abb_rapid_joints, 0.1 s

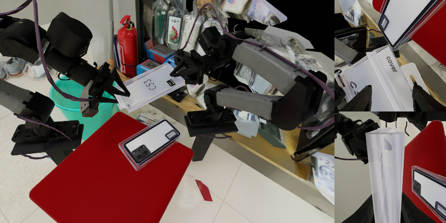R joints 22 29 31 -69 -77 23, 11 -128 536, -28 94 -21, 7 -20 -98, 22. L joints -97 47 41 -34 3 100, -39 38 514, -13 -76 -64, 25 60 -76, 41. Camera -415 2 861, 65 -18 -74, -18 -98 9
T_ROB_R: MoveAbsJ [21.6,29.5,31.2,-68.8,-76.9,22.9], vmax, fine, tool0;
T_ROB_R: g_MoveTo 22.3;
T_ROB_L: MoveAbsJ [-96.5,46.5,40.6,-33.9,2.6,100.4], vmax, fine, tool0;
T_ROB_L: g_MoveTo 40.9;

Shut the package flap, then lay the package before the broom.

T_ROB_R: g_MoveTo 15.7;
T_ROB_L: g_MoveTo 40.2;
